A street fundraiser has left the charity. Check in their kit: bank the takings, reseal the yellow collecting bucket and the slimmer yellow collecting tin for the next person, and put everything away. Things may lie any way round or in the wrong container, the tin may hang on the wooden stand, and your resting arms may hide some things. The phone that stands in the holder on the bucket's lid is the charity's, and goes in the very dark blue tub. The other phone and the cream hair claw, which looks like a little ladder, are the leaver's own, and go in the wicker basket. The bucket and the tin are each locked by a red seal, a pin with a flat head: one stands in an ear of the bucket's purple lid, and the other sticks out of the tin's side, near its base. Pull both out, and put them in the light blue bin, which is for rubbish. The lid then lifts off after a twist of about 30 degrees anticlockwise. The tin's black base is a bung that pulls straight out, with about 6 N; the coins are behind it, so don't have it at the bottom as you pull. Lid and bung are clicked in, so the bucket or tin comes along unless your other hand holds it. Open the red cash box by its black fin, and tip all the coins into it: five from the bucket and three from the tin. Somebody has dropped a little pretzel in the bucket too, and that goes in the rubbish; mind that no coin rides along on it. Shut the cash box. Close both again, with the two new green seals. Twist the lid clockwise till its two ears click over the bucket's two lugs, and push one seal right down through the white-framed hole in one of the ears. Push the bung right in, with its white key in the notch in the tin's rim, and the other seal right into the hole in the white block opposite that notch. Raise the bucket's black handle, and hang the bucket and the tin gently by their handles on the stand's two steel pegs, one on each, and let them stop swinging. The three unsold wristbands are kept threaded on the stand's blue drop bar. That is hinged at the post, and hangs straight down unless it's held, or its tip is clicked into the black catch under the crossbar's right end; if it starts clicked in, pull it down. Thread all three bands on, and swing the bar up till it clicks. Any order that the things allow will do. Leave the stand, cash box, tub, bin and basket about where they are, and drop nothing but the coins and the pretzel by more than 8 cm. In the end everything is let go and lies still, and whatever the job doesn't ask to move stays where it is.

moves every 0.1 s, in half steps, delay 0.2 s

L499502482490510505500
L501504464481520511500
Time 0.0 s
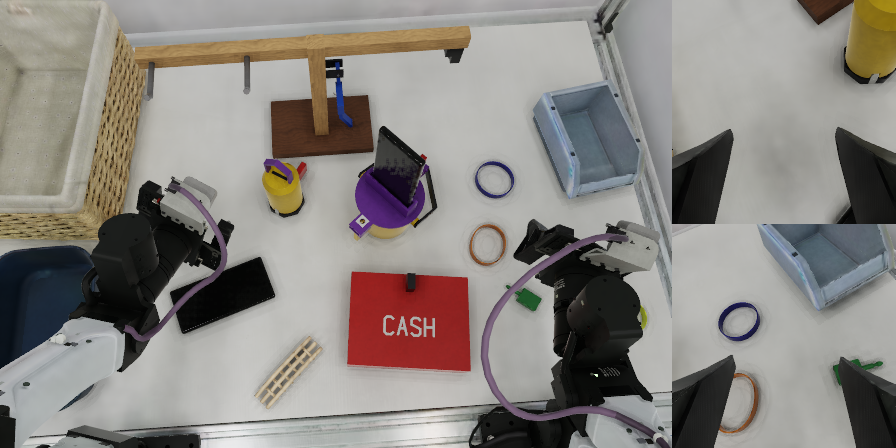C571 R582679309525525594594516471080 L446682322529539587589524460081

L502504448473530514500
L502492446473538516500
L506490446471542516500
L509494443469544516500
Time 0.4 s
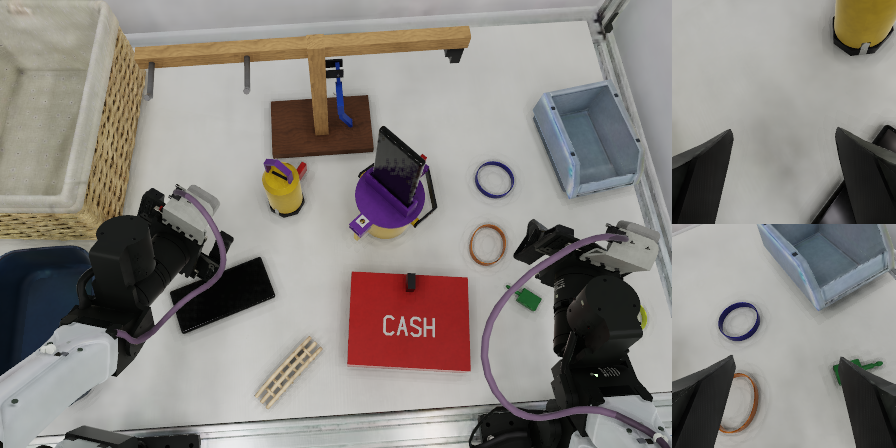C571 R582679309525525594594516471080 L446684316532549581585523452081

L509500435467546515500
L508502430465546515500
L508498430465544513500
L508494430465544513500
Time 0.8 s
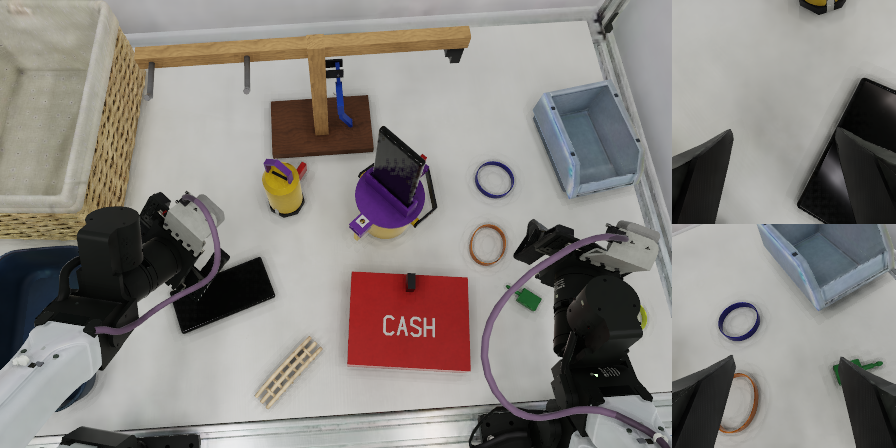C571 R582679309525525594594516471080 L446685309540563566573522435081

L506492446475534508500
L506492448477532506500
L506494452478530504500
L508488456480528504500
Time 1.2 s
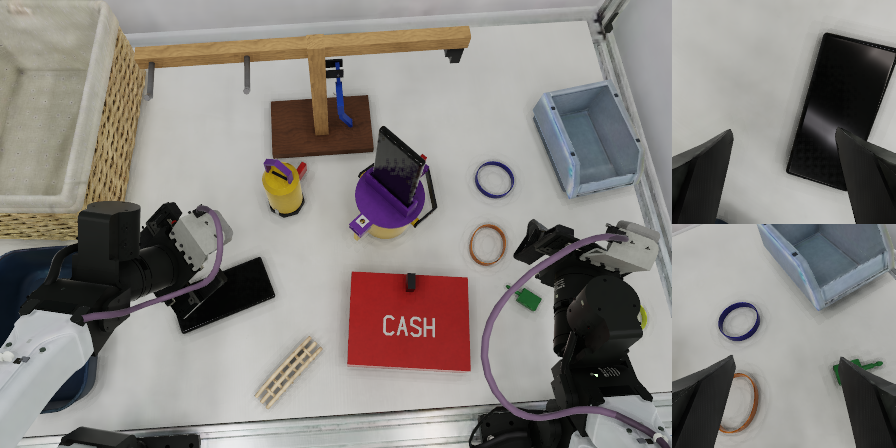C571 R582679309525525594594516471080 L446686302544575550560517422081

L508486471486522501500
L508490473486520499500
L510494473486520499500
L512490475486520499500
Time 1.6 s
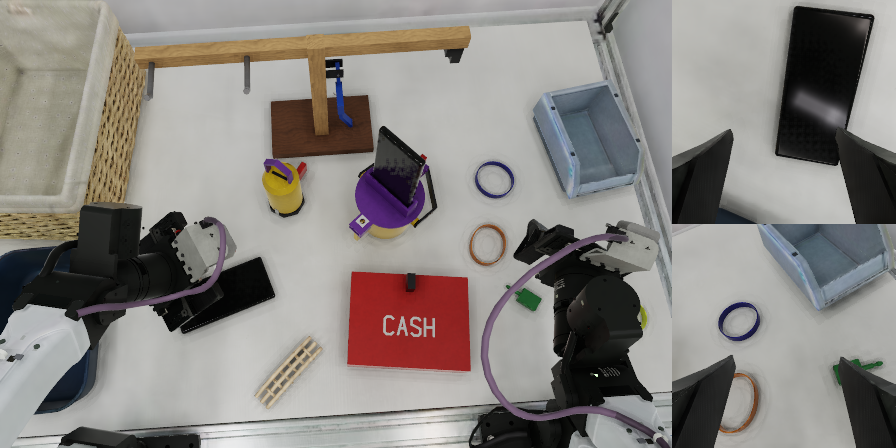C571 R582679309525525594594516471080 L446686296544582538551512415081

L512488477486518499500
L514488477486518499500
L514488477486518497500
L513490483490514497500
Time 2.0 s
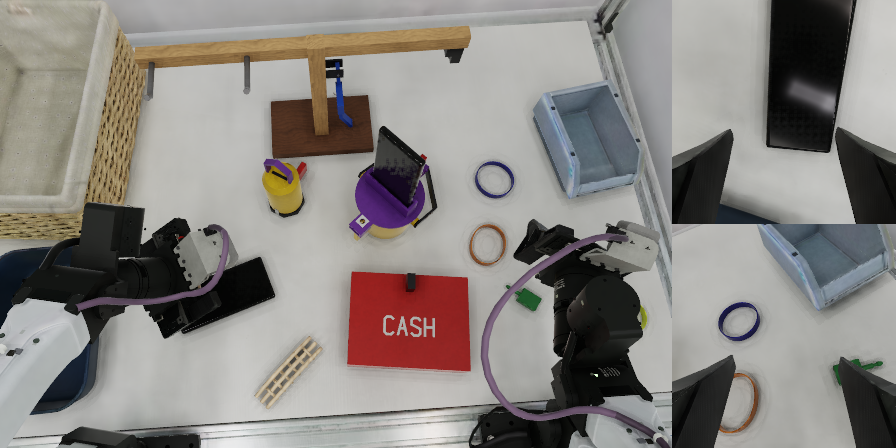C571 R582679309525525594594516471080 L445687293544585530545508411081

L515488487492512495500
L517488491495510494500
L514486495496508494500
L516486497499506492500
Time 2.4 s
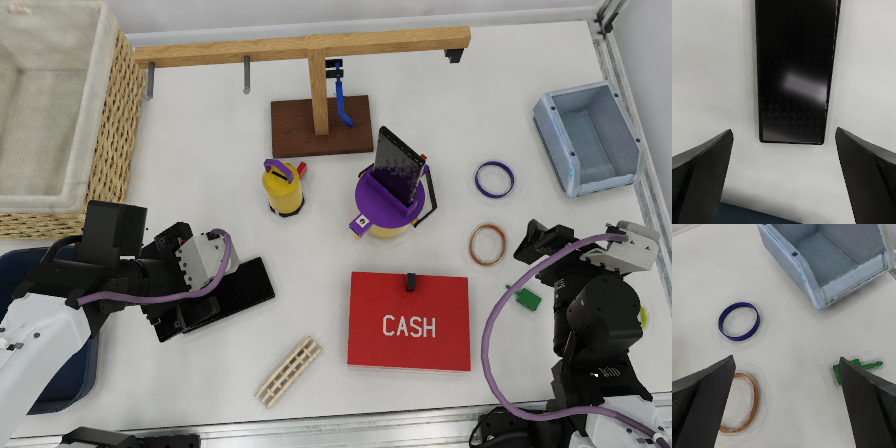C571 R582679309525525594594516471080 L445687291543587525542505409081

L516486499499506492500
L514486499499506492500
L512490499498504494500
L506496496
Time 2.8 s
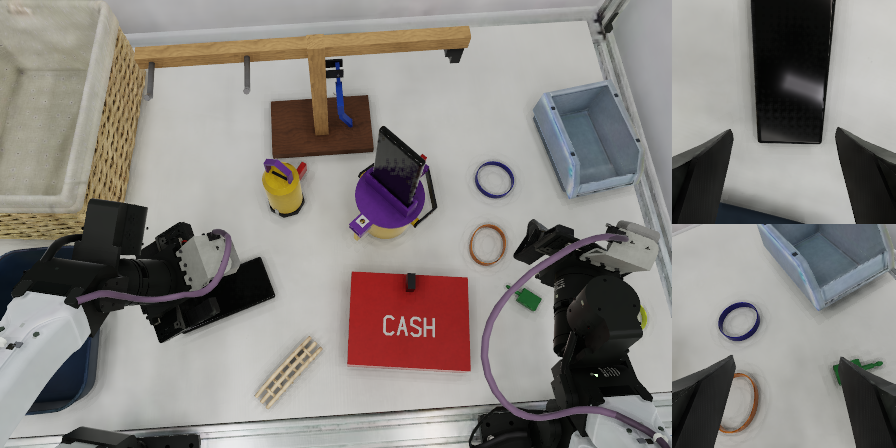C571 R582679309525525594594516471080 L445687291544587524541504409081

L502502496
hold
hold
hold
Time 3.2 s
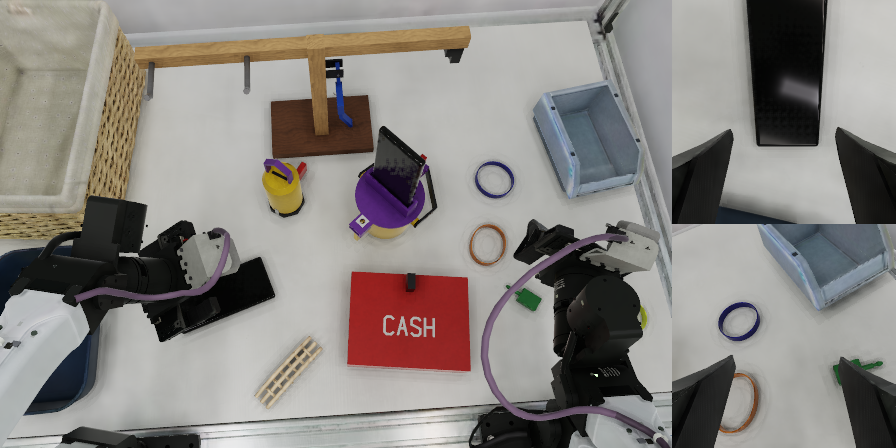C571 R582679309525525594594516471080 L447685291547585522539503408081

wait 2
L510520505
L521540508
L529556510
L525562508
L517554509500494502500
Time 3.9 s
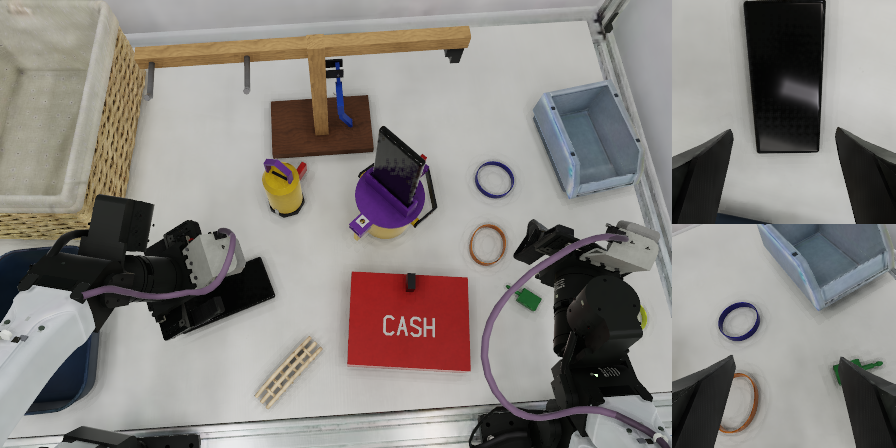C571 R582679309525525594594516471080 L449688291548585521537502407081

L507534513502492502500
L505528512504492502500
L503528508504492502500
L502532504502492504500
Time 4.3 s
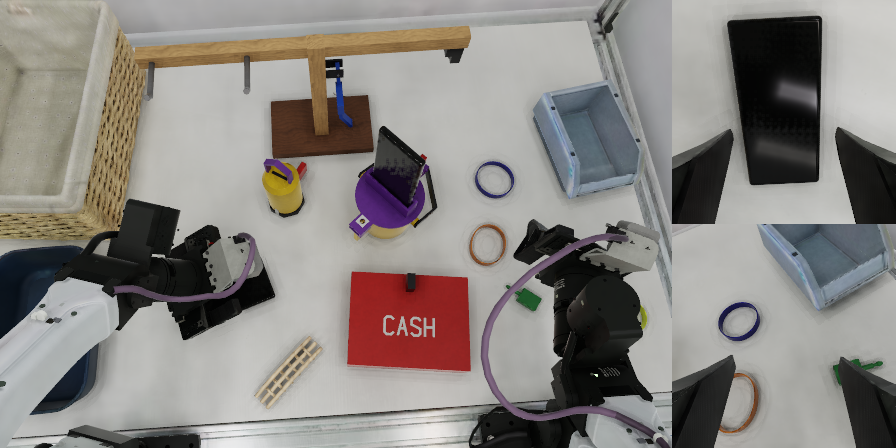C571 R582679309525525594594516471080 L453694292549585519536501407081

L500532502500492504500
L498530504500492506500
L498528504502492506500
L498526502502492506500
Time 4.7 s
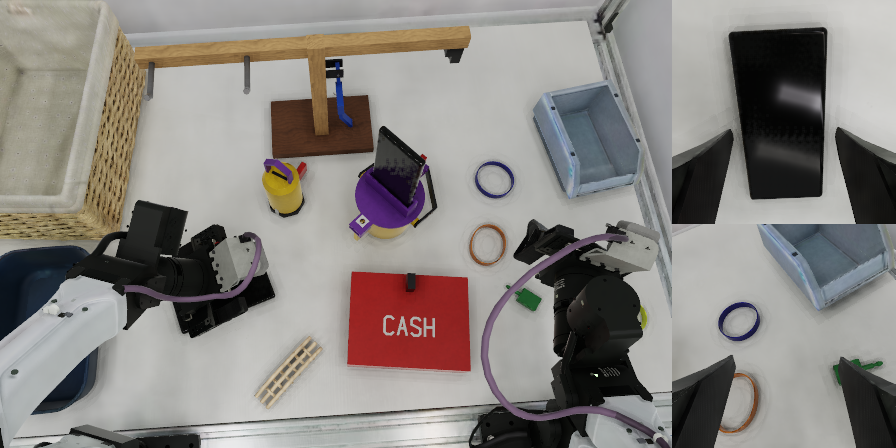C571 R582679309525525594594516471080 L455697293549585520536501407081

L496524500502492506500
L492522499500492506500
L490518499500492506500
L488516497500492506500
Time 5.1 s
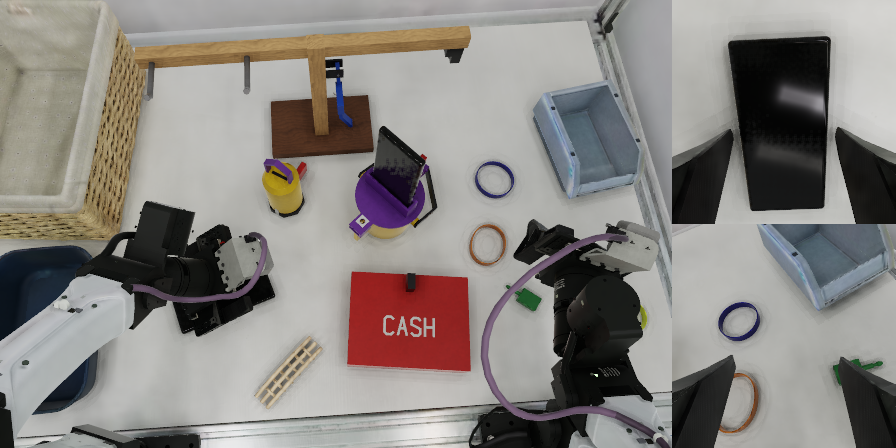C571 R582679309525525594594516471080 L456699294549585520536501407081

L488514497500494506500
L488514497502494506500
L488514497500494506500
L490512495500494504500
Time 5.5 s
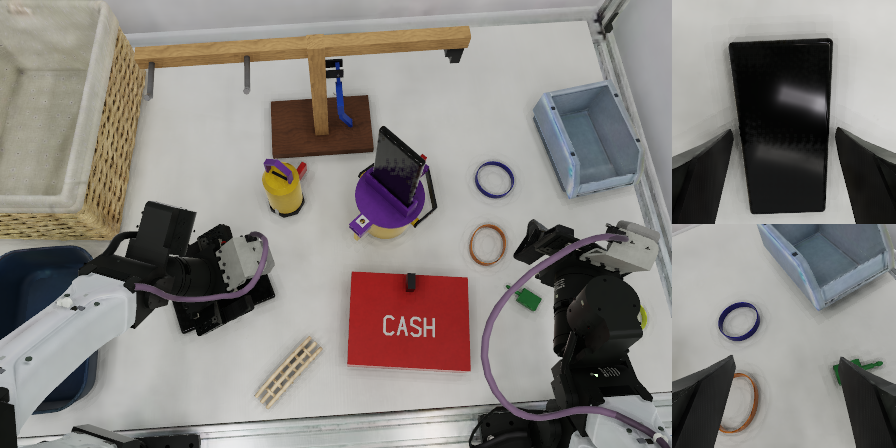C571 R582679309525525594594516471080 L456699294549585520536501407081

L494506498
L496504500
hold
hold
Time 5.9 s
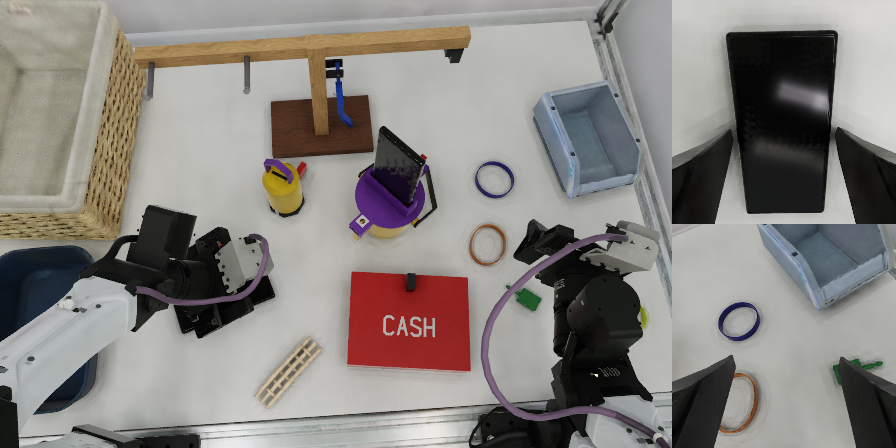C571 R582679309525525594594516471080 L455701293547586521539501408081

hold
L498500500502500500460
L498500500502500500460
L498500502502502502460
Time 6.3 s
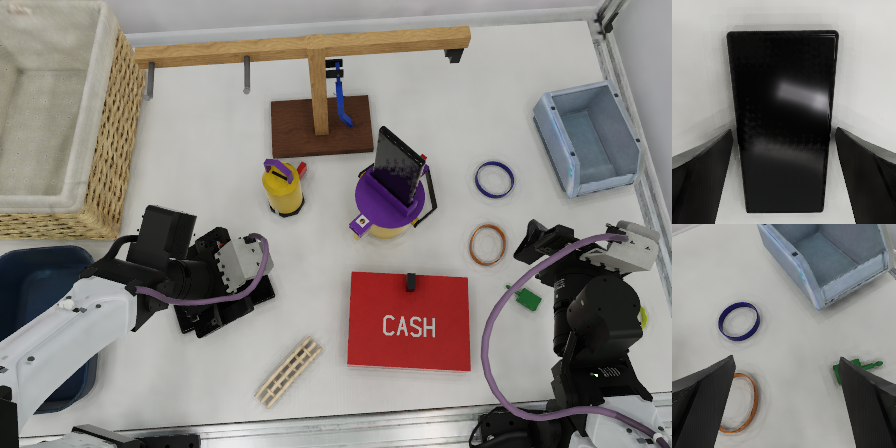C571 R582679309525525594594516471080 L455701293547586521539501408078

L498500502502502502460
L498500502502502502460
L496466506502498502490
L493434507502496502490
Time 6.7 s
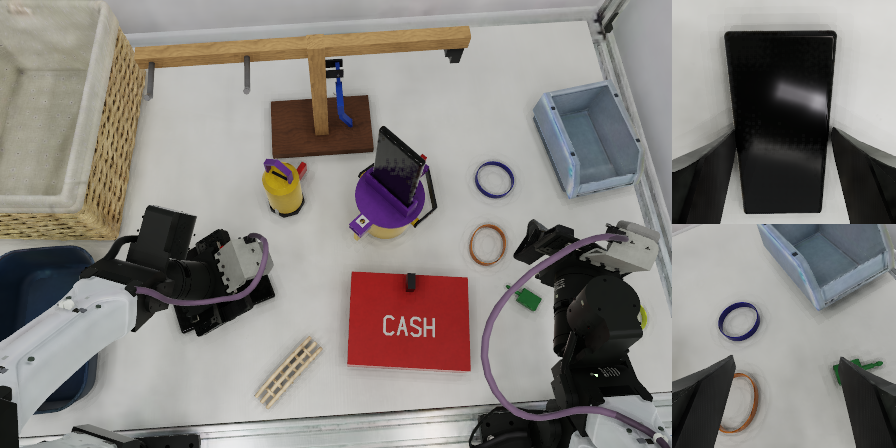C571 R582679309525525594594516471080 L455701293547586521540501408074

L478394522504482500490
L469358540508470499490
L459342557510458495490
L445346558508450495490
L436362549502446496490
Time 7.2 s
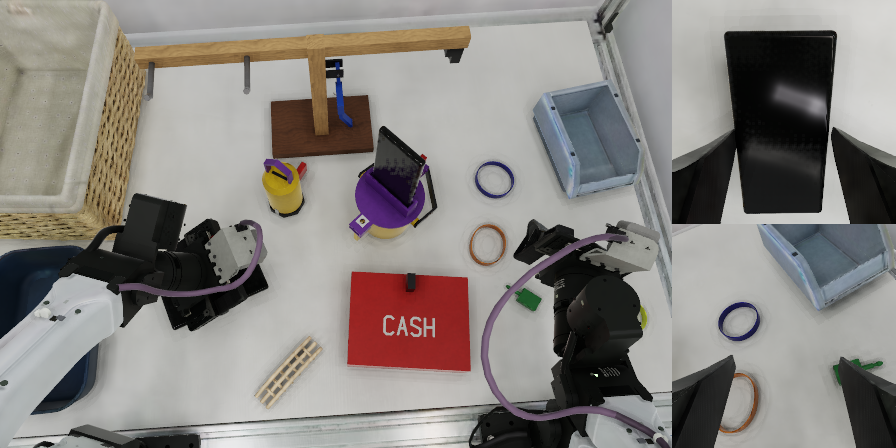C571 R582679309525525594594516471080 L453690296544586525546503411074

L430372545500446496490
L426378546502446496490
L422382550504446496490
L415396555504444496490
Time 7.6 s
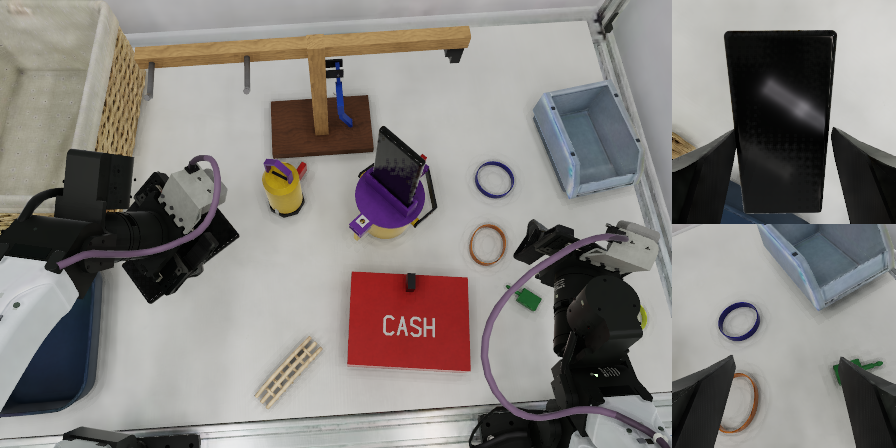C571 R582679309525525594594516471080 L443671305537584539567505426074

L411408557504444496490
L413426555502448496490
L417434554504454496490
L428440546506462496490
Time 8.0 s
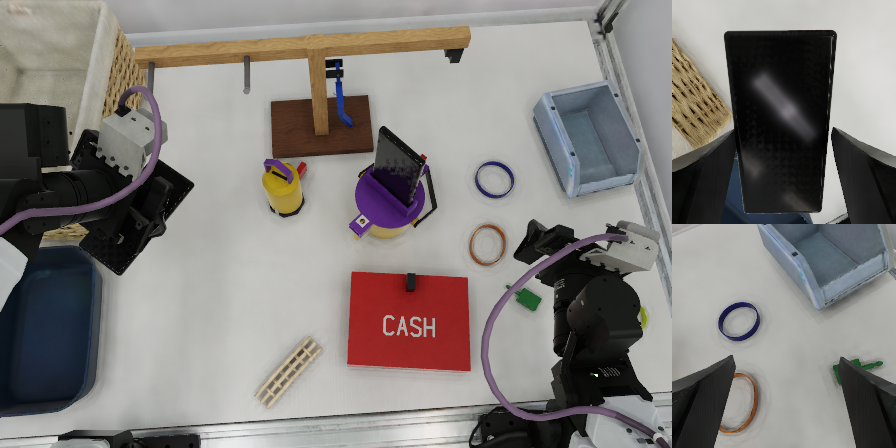C571 R582679309525525594594516471080 L430658314525583549585505447074

L428444548508464499490
L424446550510464499490
L423446554510464499490
L417452558512462499490
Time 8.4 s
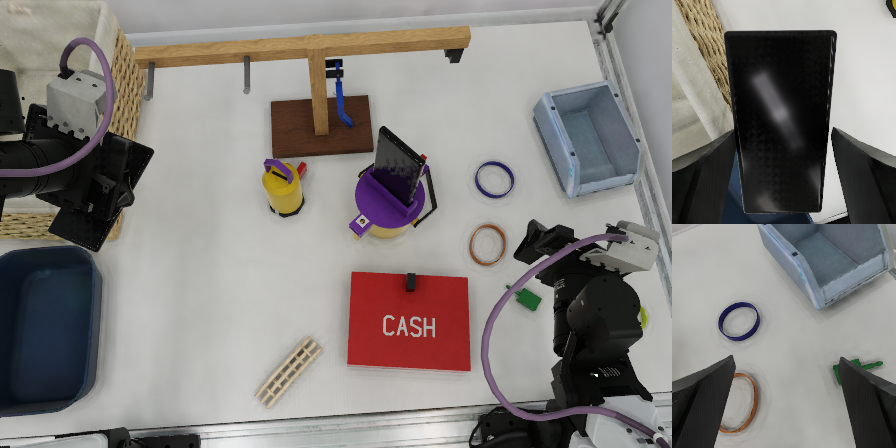C571 R582679309525525594594516471080 L421654320517583553593504463074

L415454557512462499490
L413456559514464499490
L411458563514464501490
L411458563516464501490
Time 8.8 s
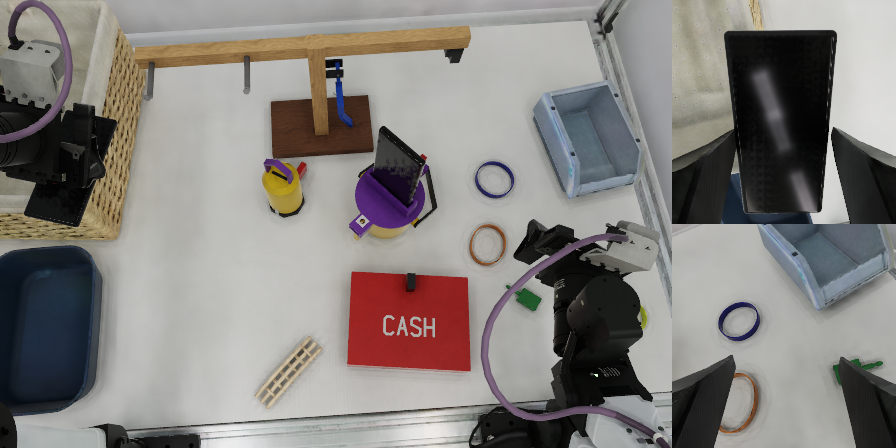C571 R582679309525525594594516471080 L408652328507583556598504482074

L410460565516464501490
L434460547516474501490
L432458551516474503490
L427458554518474503490
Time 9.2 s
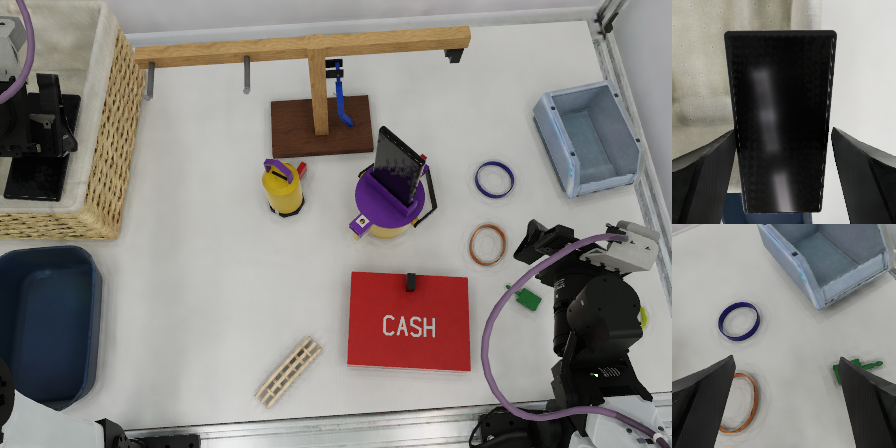C571 R582679309525525594594516471080 L396652336498582557600503499074

L419456564520472504490
L428462550518476503490
L434464543516478503490
L445458540516482505490
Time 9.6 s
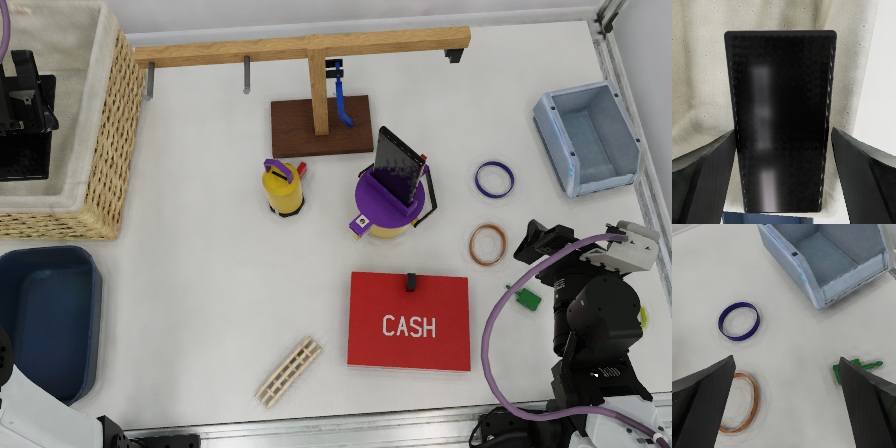C571 R582679309525525594594516471080 L388652342492581558599503510074

L450450542518484505490
L453454534516486505490
L458460525514486503490
L460462519512488503490
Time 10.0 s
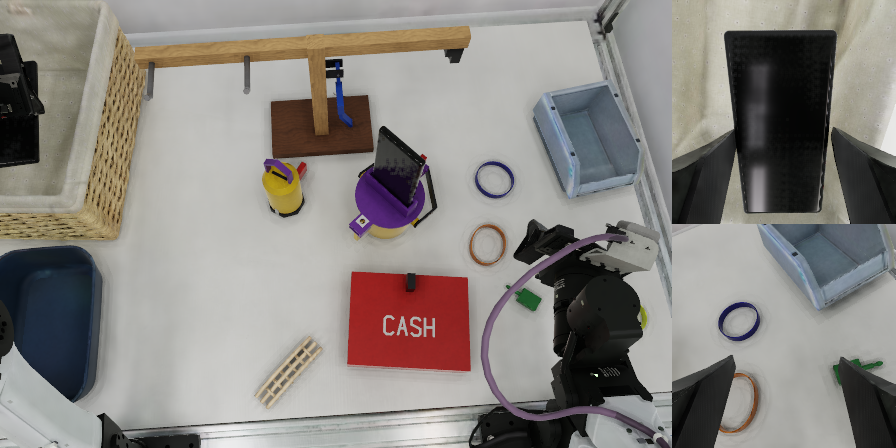C571 R582679309525525594594516471080 L382652348487580559598503518074

L465462515512490503490
L465458515512490505490
L467458515512490505490
L465456517512490505490
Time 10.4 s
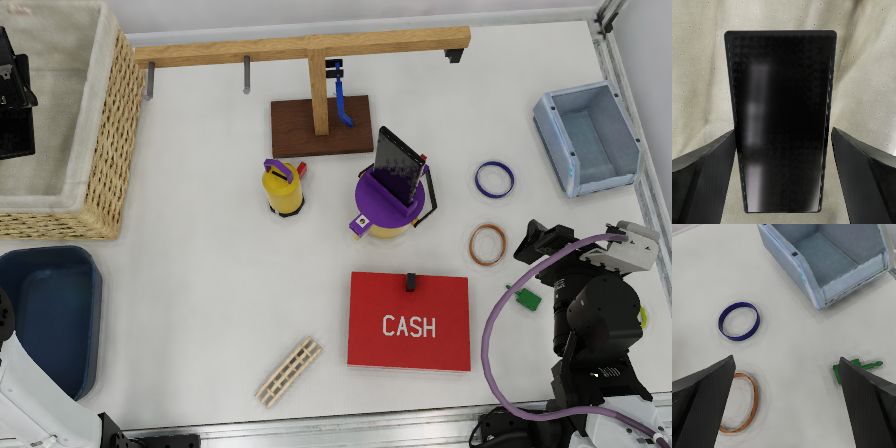C571 R582679309525525594594516471080 L379653350485579559598502522074

L469458514512492505490
L473460508510494505490
L478462502510494505490
L480458502512496505490
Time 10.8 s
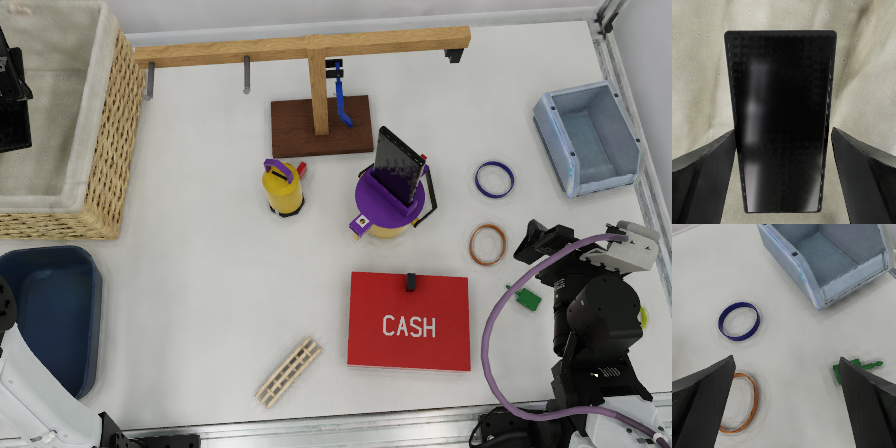C571 R582679309525525594594516471080 L377652353483579559597502524074

L480458504512496505490
L480458504512496505490
L482458505512496505490
L488468503510498505490
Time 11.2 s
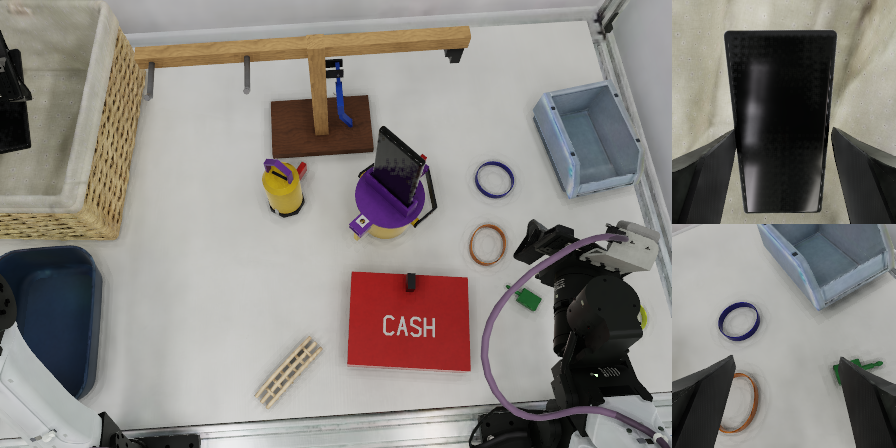C571 R582679309525526594594516471080 L376652352483579559597502525074

L496484502
L502490500
L502490502
L502490502
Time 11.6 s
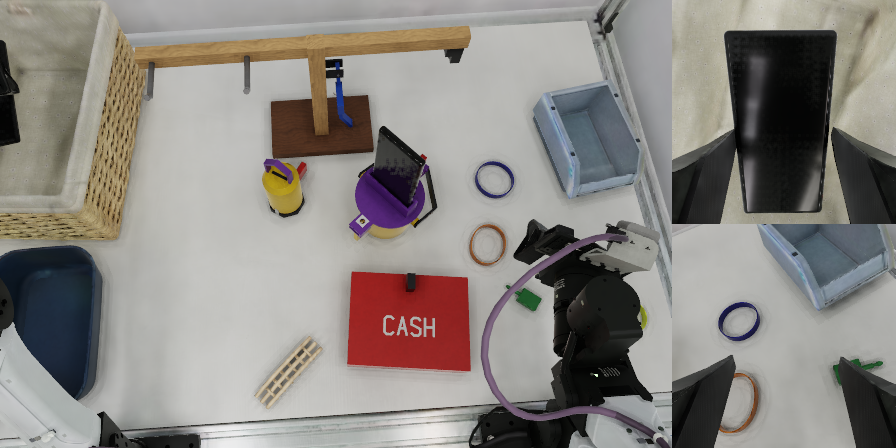C571 R582679309525526594594516471080 L374649353481577561596503527074

L502490500
L502490500
L502492498
L504494498
L504494496
L504494498
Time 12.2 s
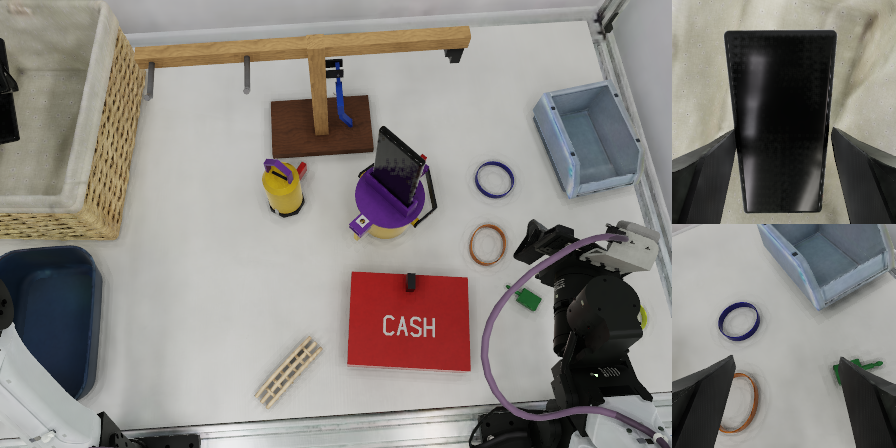C571 R582679309525526594594516471080 L373649353480576562596503527074

L502496498
L502500500
hold
L502504500
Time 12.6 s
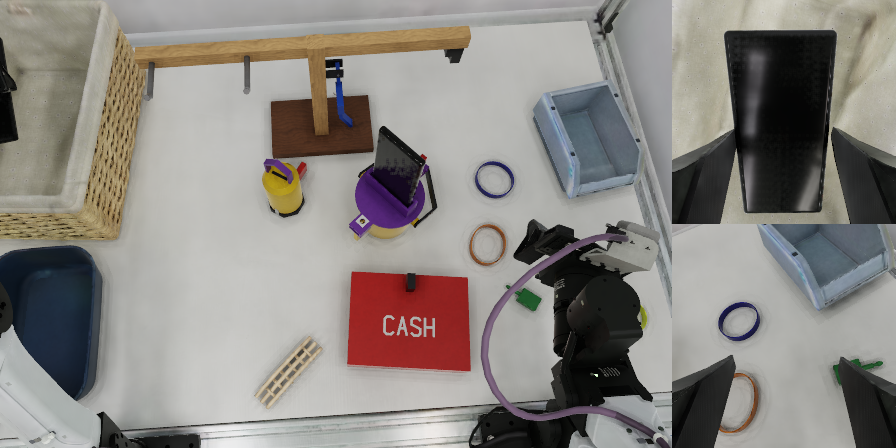C571 R582679309525526594594516471080 L374647353480576562596503527074

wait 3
L500532500
L500564500
L500562502
L497564510
L492556519510500503490
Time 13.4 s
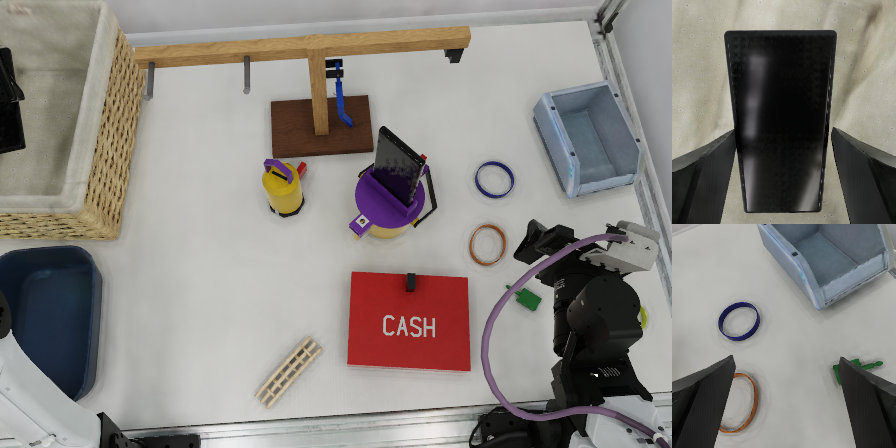C571 R582679309525526594594516471080 L374652351481577561596503527074

L491544517510500503490
L493552515508500503490
L492554519510500503490
L495548518510500503490
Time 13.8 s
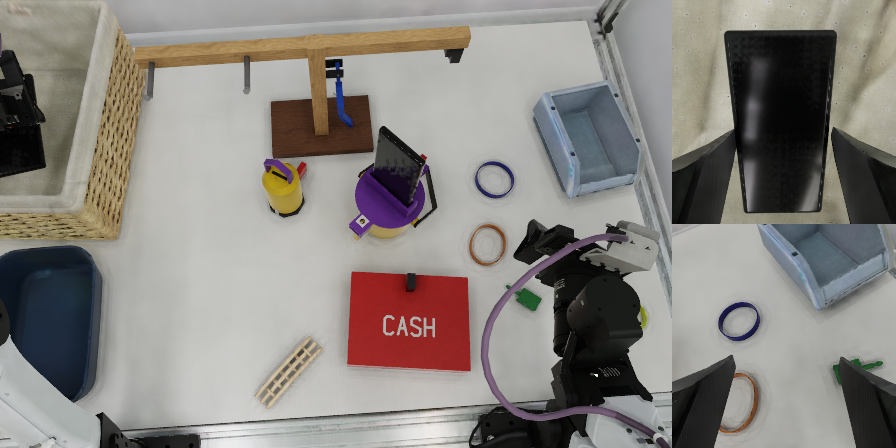C571 R582679309525526594594516471080 L374666350482579559596502527074

L495558514508500503490
L495562518508500503490
L495550518508500503490
L495562516506500502490
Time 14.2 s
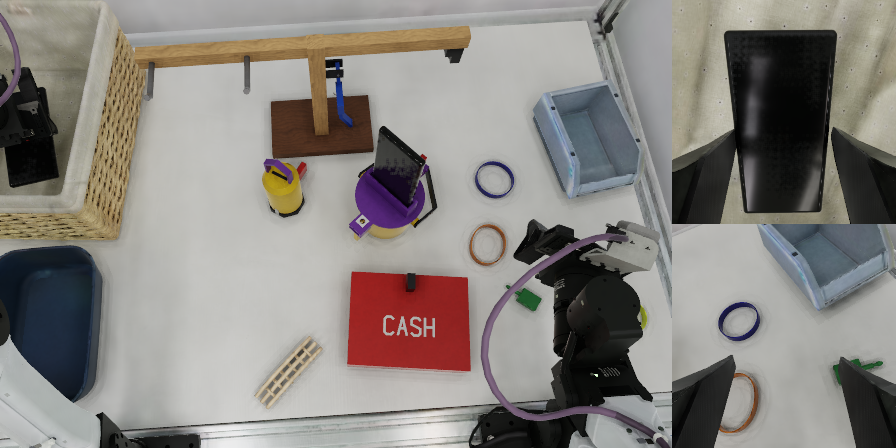C571 R582679309525526594594516471080 L374675350481578560596502527074

L493576517
L493574513
L495574510
L495574512
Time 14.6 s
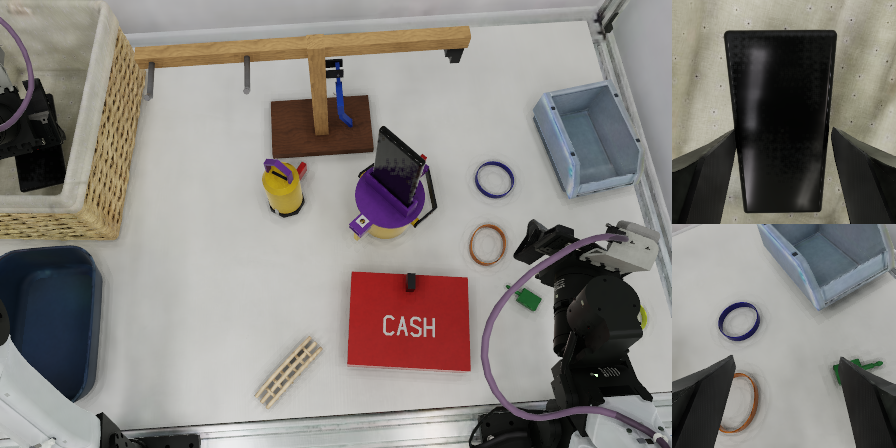C571 R582679309525526594594516471080 L374682351480576562596503527074

L497572510
L498572506
L498564502494500498490
L500558500494500498490
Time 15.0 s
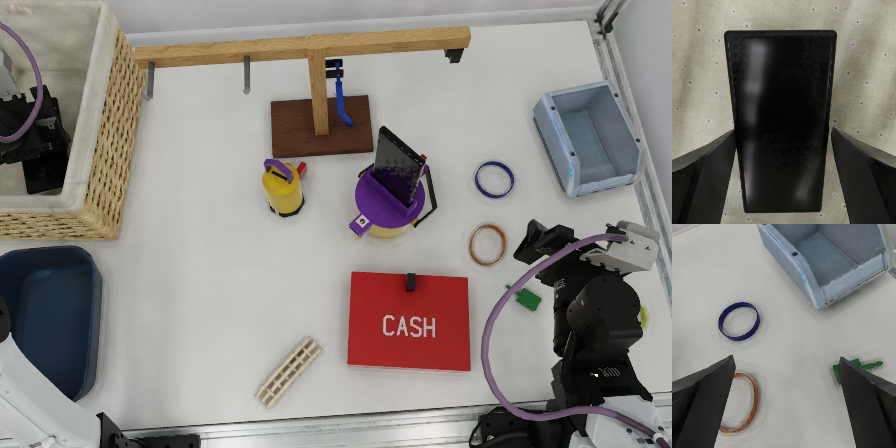C571 R582679309525526594594516471080 L373686352479574564596503527074

L500550500494500498514
L500548500492500497507
L500548498492500497507
L502550496490500495500
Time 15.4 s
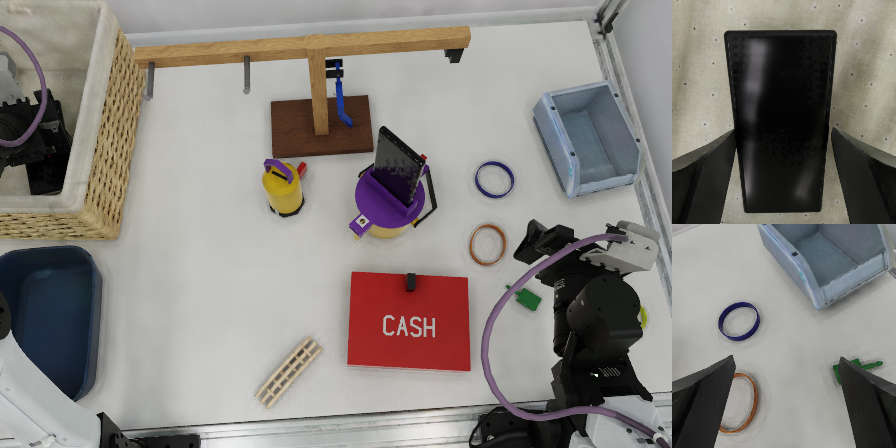C571 R582679309525526594594516471080 L373688353479573565596503527074

L503552492488500495500
L505552490488500495500
L505506490490500495500
L503450492494500498500
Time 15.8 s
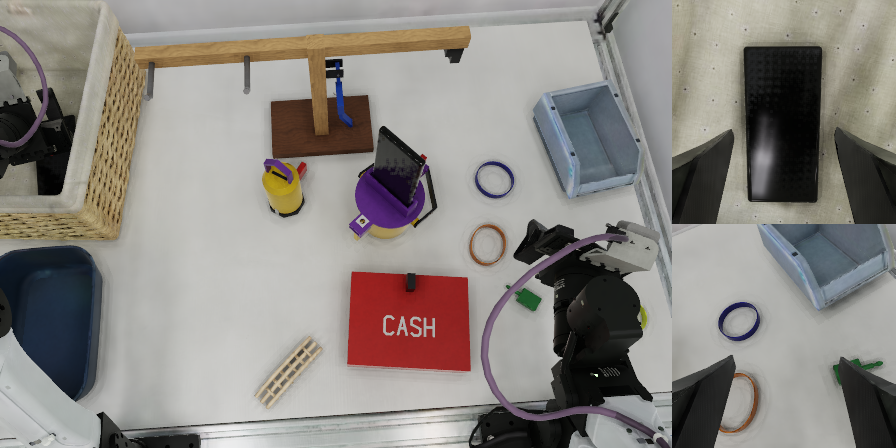C571 R582679309525526594594516471080 L373690353479573565596503528080

L502400496
L500366500
L502348496
L505340488
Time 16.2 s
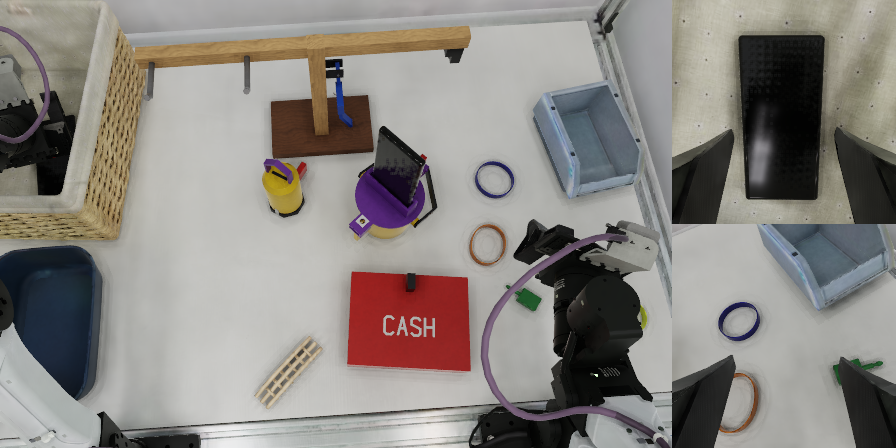C571 R582679309525526594594516471080 L373690353480577561596503527080

L507336485
L512340479
L534354455496508500500
L558368430492514499500
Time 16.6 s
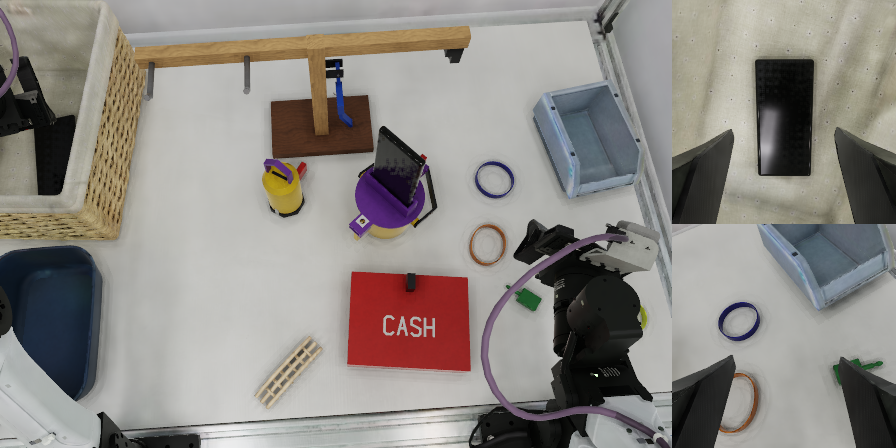C571 R582679309525526594594516471080 L372671356480575563596503527080

L575396412490520499500
L587412411492526499500
L593430415494530502500
L574458430492524499500
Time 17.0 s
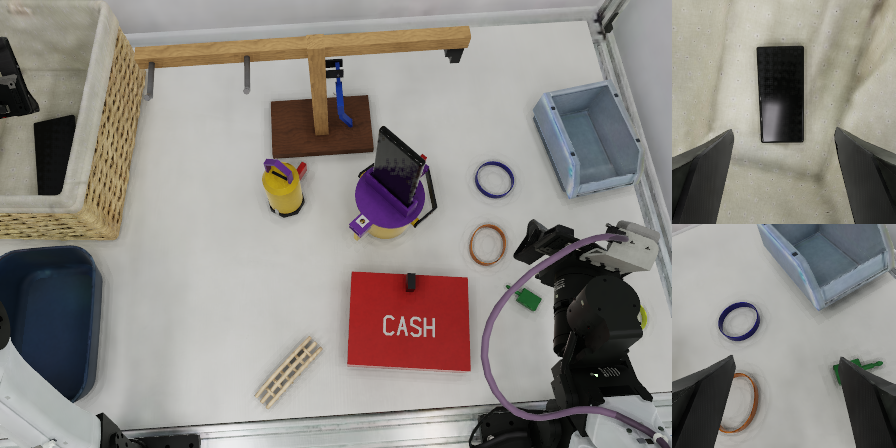C571 R582679309525526594594516471080 L377656350481577562597504524080

L572476434490524497500
L572482432490526497500
L583486418490528497500
L570476433494524500500
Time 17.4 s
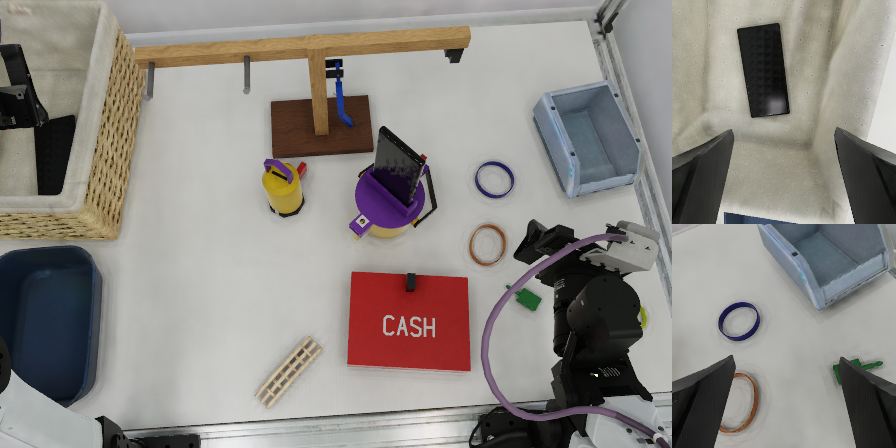C571 R582679309525526594594516471080 L386650342486578561599506514080

L571470436498524500500
L571474436498526500500
L582490422492528499500
L567490435494524498500
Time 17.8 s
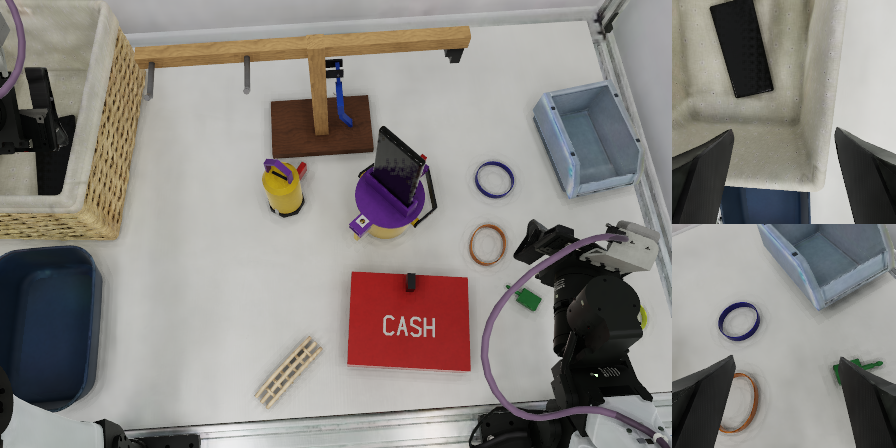C571 R582679309525526594594516471080 L395649334492580559600507505080

L569490435496524498500
L568498431494522498500
L579506422492526499500
L565498437494522500500
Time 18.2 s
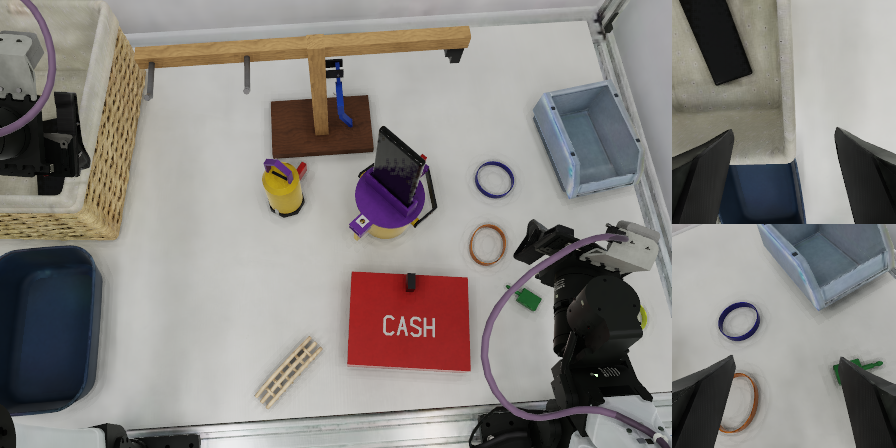C571 R582679309525526594594516471080 L404649327497582558600508495080

L561500437494522500500
L560508433494520500500
L569520421490522499500
L557512434494518500500
